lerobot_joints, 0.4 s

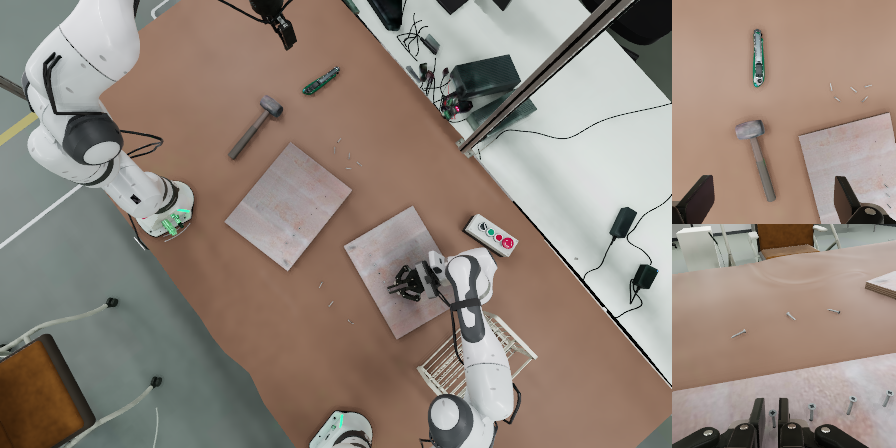R joints -12 67 41 -78 2 86 -133, 427 -226 45, -84 27 -47, 33 94 -5, 15. L joints 4 3 -7 -80 -3 85 -1, 565 505 507, 2 -5 -100, -2 -100 5, 88. Camera 325 -31 1357, 7 9 -99, 78 -62 0
{"right_j1.pos": -11.6, "right_j2.pos": 66.9, "right_j3.pos": 40.8, "right_j4.pos": -78.2, "right_j5.pos": 1.5, "right_j6.pos": 86.2, "right_j7.pos": -133.2, "right_grip.pos": 16, "left_j1.pos": 4.1, "left_j2.pos": 3.2, "left_j3.pos": -7.2, "left_j4.pos": -80.5, "left_j5.pos": -3.0, "left_j6.pos": 84.9, "left_j7.pos": -0.6, "left_grip.pos": 100}

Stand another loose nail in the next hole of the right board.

{"right_j1.pos": -18.1, "right_j2.pos": 50.3, "right_j3.pos": 46.0, "right_j4.pos": -102.7, "right_j5.pos": 1.3, "right_j6.pos": 105.2, "right_j7.pos": -136.4, "right_grip.pos": 17, "left_j1.pos": 4.1, "left_j2.pos": 3.2, "left_j3.pos": -7.2, "left_j4.pos": -80.5, "left_j5.pos": -3.0, "left_j6.pos": 84.9, "left_j7.pos": -0.6, "left_grip.pos": 100}
